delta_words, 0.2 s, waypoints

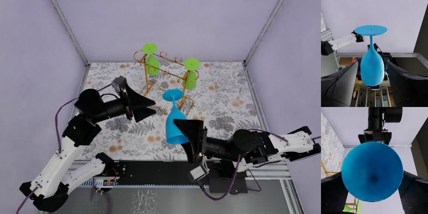R 45 509 214, -98 1 20, -1 -100 1, 78. L -35 508 298, 94 1 35, 1 -100 1, 56. Camera 940, -1 86 50, 100 1 0

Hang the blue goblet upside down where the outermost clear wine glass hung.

R left 2 near 2 ccw 1 close 16 L right 20 up 1 away 6 tipright 1 close 1
